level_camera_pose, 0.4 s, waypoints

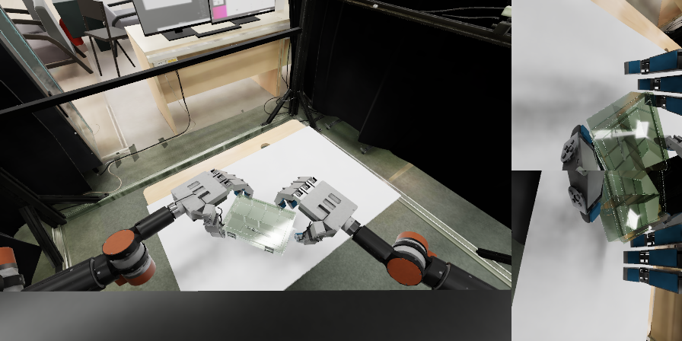R 114 623 312, -14 99 8, 17 10 -98, 62, tips -98 -51 144, -121 -143 145, -82 -141 138, -55 -157 134. L -98 620 329, 4 100 -5, 25 4 97, 102, tips -101 35 147, -143 183 138, -104 184 141, -54 161 136. Base. Head 0 50. Camera 701, -1 77 64, 100 1 0
R529656328486599508517510402062t500500500i500500500m500500500r500500500 L476655332504600495525504597102t500500500i500500500m500500500r500500500 B500500500 E500500

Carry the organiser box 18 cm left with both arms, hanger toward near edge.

R524656323486599509504510401060i501501500 L473655335503600494538504593095m500501500r500499500
